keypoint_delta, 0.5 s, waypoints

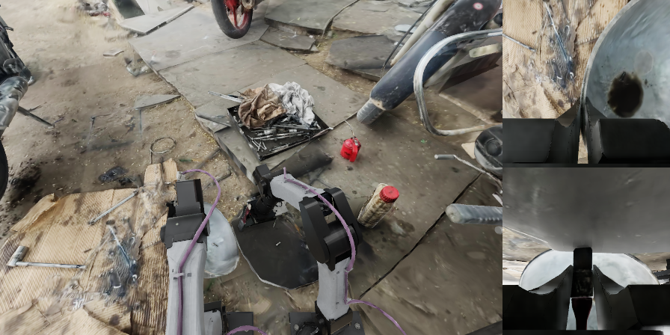R -16 753 364, -34 93 -10, 38 4 -92, 24. L -225 605 266, -56 71 43, 83 51 24, 4. Camera 763, 0 77 64, 100 -1 0

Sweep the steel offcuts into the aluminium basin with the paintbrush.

R472491480507499475489497519 L500500500496498499504503501
